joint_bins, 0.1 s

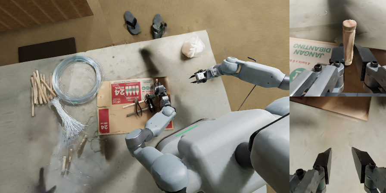R joints -62 27 -9 100 4 -10 -40, 328 -222 147, 19 48 -86, 98 -14 14, 31. L joints 40 -72 64 -64 -53 -26 -49, 452 -11 57, 88 -20 -43, -22 -98 0, 14. Camera 214 216 1262, 14 -7 -99, -46 -89 0

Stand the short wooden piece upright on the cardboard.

128 128 128 128 128 128 128 81 130 128 125 128 130 129 129 0
